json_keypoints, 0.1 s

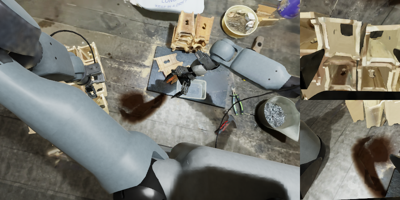R 322 169 297, -54 61 -58, 83 50 -25, 101. L 264 542 253, 5 4 -100, -87 -50 -7, 101. Camera 86 226 1069, 21 2 -98, 21 -98 3
{"right": {"points": [387.3, 95.7, 366.5, 272.1, 138.6, 312.2, 372.4, 198.6, 281.5]}, "left": {"points": [257.5, 537.4, 372.4, 211.8, 512.4, 248.6, 316.3, 572.3, 256.8]}}

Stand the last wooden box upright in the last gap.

{"done": true}
